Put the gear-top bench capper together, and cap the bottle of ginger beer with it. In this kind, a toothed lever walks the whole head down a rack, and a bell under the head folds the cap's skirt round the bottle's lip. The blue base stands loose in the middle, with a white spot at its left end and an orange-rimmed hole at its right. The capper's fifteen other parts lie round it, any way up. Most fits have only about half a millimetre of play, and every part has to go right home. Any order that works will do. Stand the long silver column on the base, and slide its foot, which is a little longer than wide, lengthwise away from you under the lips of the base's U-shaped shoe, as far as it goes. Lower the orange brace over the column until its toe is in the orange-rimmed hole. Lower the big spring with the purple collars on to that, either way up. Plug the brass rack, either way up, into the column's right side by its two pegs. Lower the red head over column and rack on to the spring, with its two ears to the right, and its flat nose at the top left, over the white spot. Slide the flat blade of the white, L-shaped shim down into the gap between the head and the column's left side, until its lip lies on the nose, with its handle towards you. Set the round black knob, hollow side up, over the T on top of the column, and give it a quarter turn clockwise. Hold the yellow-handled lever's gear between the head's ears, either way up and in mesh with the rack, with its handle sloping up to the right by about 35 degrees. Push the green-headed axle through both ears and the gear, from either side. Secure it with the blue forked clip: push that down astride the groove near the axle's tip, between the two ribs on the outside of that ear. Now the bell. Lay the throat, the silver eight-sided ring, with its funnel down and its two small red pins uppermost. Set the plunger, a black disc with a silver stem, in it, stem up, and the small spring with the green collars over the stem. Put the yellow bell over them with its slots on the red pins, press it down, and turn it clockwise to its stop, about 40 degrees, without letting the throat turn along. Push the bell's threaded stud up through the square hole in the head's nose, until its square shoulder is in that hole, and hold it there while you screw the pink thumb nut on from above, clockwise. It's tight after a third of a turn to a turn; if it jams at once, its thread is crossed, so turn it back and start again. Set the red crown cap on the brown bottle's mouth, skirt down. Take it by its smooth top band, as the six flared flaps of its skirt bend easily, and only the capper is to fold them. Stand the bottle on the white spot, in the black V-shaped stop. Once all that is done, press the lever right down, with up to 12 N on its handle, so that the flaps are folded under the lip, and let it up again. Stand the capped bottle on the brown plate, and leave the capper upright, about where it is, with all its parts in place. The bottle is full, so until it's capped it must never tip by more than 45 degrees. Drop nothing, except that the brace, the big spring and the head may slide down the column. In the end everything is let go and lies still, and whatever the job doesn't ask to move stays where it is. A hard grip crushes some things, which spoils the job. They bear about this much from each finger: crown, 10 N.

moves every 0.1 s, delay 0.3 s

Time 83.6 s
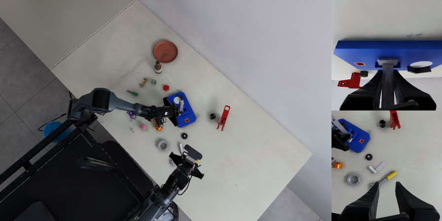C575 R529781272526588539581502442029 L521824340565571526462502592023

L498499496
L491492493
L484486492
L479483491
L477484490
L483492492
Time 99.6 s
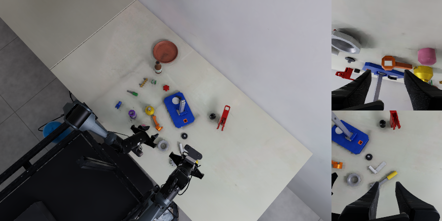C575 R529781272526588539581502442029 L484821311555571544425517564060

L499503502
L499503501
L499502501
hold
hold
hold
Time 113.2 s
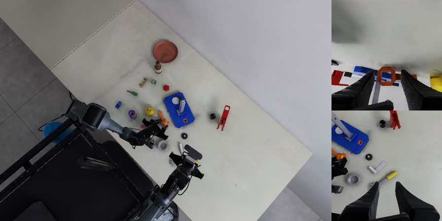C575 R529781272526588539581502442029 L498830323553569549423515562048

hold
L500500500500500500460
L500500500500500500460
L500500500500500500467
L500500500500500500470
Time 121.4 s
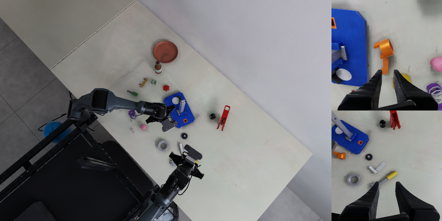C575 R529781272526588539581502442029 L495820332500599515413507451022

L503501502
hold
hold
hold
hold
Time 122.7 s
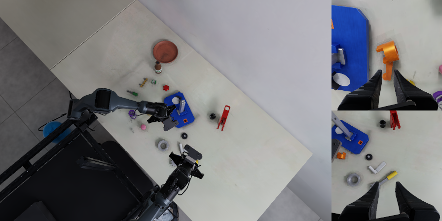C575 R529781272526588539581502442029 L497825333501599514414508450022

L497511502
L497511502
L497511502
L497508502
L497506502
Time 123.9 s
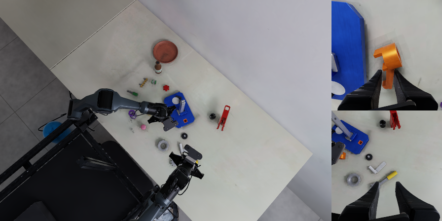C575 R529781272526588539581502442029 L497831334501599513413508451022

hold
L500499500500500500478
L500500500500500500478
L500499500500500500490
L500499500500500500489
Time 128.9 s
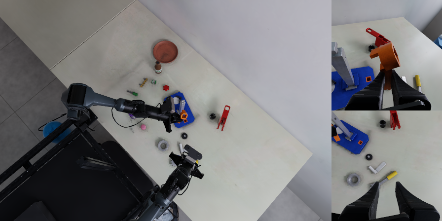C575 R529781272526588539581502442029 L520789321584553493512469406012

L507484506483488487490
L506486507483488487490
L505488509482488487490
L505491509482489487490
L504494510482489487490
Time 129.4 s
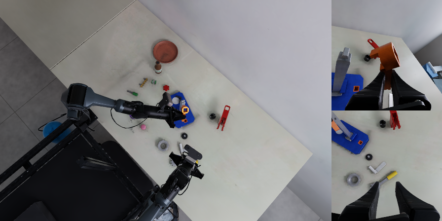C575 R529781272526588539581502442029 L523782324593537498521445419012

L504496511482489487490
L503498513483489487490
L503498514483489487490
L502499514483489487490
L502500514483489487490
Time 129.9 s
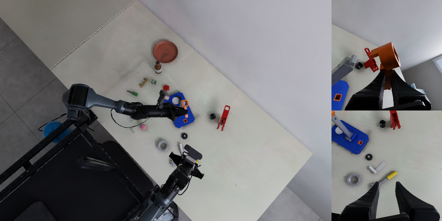C575 R529781272526588539581502442029 L526777328597521507521423440012

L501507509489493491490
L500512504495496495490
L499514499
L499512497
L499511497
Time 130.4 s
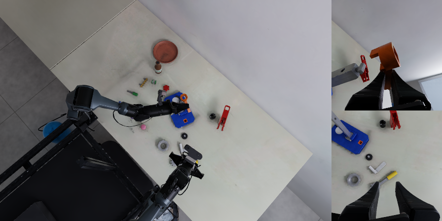C575 R529781272526588539581502442029 L527776334598509518516409461012

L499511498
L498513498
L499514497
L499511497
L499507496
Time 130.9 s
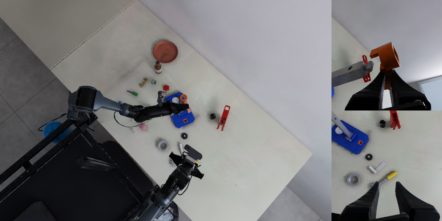C575 R529781272526588539581502442029 L527780335598509520516408463012

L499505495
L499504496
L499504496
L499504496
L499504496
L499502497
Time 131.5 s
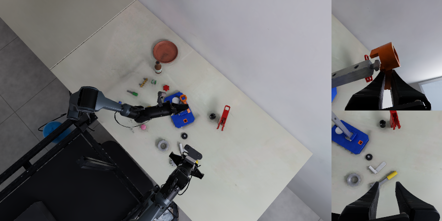C575 R529781272526588539581502442029 L527782335598509520516408463012

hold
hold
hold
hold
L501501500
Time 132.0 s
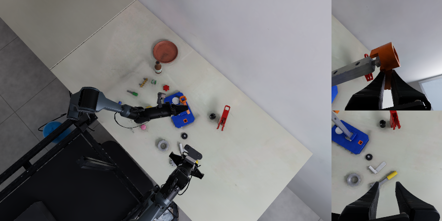C575 R529781272526588539581502442029 L526783334598508519515409462012

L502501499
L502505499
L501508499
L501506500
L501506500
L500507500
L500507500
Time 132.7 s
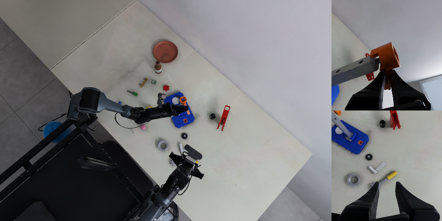C575 R529781272526588539581502442029 L527785334598508519515409461012

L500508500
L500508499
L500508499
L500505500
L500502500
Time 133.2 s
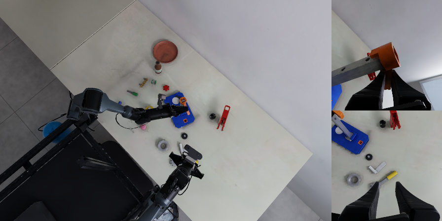C575 R529781272526588539581502442029 L527788334598508519515409462012

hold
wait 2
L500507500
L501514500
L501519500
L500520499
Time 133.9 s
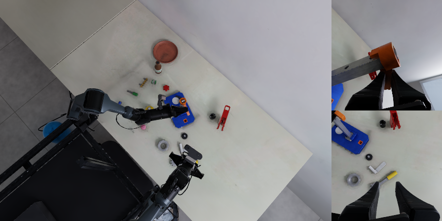C575 R529781272526588539581502442029 L527789334598508519515409462012

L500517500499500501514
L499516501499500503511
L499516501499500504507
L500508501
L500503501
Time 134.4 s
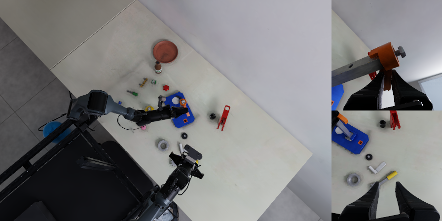C575 R529781272526588539581502442029 L527793333598505519512409461018

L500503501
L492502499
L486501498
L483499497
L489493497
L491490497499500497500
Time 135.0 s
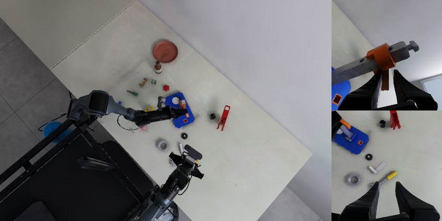C575 R529781272526588539581502442029 L526797333598508519515409461022

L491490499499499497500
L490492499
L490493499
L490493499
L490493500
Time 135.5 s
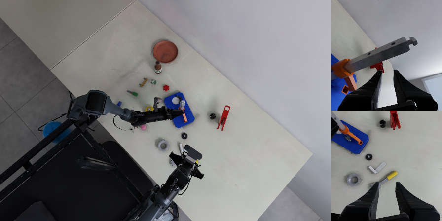C575 R529781272526588539581502442029 L521797332598509518516409461022

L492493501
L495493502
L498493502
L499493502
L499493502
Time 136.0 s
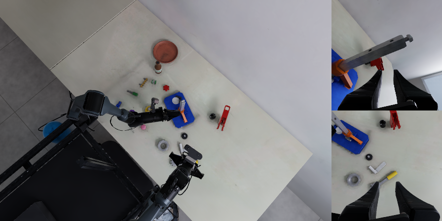C575 R529781272526588539581502442029 L518797331598509517515410460022

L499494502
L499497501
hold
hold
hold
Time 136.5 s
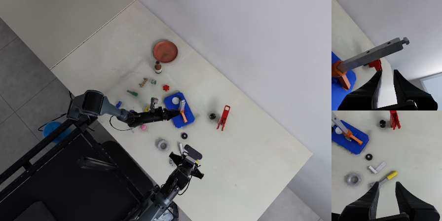C575 R529781272526588539581502442029 L517795331598508519514409461022

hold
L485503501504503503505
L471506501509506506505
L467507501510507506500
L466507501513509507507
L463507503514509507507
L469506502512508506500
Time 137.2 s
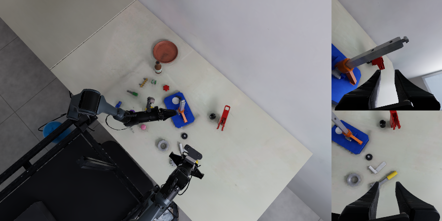C575 R529781272526588539581502442029 L511796331598511516517411458026

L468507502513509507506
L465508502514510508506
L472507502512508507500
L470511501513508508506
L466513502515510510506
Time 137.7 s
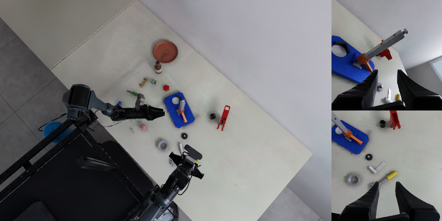C575 R529781272526588539581502442029 L496798332598518507519420442036

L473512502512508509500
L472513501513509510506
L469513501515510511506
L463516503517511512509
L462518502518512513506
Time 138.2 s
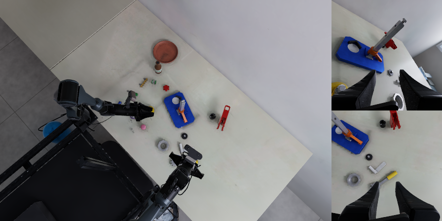C575 R529781272526588539581502442029 L484800333597526500518432429043

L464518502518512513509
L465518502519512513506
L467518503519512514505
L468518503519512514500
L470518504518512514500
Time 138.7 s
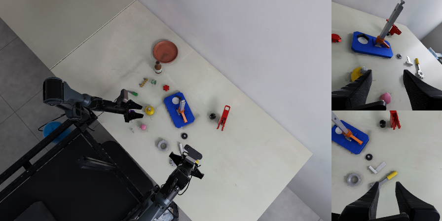C575 R529781272526588539581502442029 L469804334591540493514452414058

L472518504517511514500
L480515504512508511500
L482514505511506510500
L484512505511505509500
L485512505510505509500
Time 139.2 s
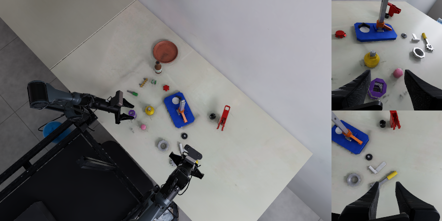C575 R529781272526588539581502442029 L458808334583555489504476403061

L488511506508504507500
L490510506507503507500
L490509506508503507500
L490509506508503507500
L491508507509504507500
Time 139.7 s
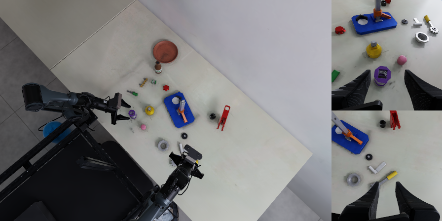C575 R529781272526588539581502442029 L453811334577563489496488401061

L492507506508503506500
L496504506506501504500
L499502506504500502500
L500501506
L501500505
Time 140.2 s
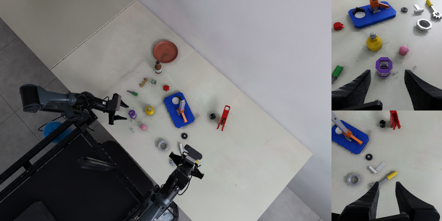C575 R529781272526588539581502442029 L449814335571570491491497400061

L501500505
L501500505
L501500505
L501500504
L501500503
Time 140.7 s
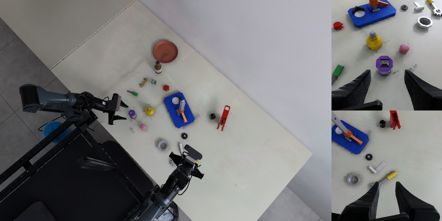C575 R529781272526588539581502442029 L449814335571570492490498401061

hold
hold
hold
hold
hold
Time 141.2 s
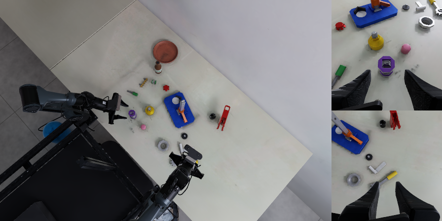C575 R529781272526588539581502442029 L449814336571570493491499400061

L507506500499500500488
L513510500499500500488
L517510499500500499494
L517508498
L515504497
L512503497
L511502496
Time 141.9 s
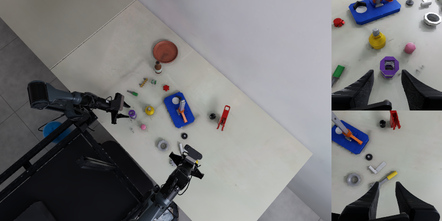C575 R529781272526588539581502442029 L452818337569572494492499400050

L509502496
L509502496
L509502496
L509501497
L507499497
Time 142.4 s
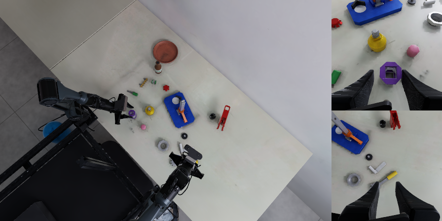C575 R529781272526588539581502442029 L455821337569572494492499400050

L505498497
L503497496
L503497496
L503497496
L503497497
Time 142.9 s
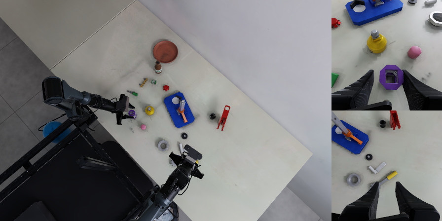C575 R529781272526588539581502442029 L457823337569572494492499400050

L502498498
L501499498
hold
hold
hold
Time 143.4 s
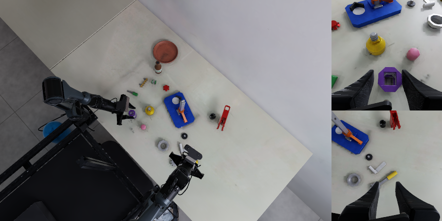C575 R529781272526588539581502442029 L458822337570571493492499400050

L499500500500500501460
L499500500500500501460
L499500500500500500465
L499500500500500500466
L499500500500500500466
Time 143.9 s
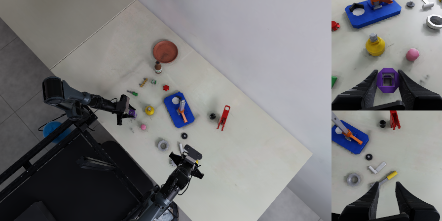C575 R529781272526588539581502442029 L458822336570571493492499400035

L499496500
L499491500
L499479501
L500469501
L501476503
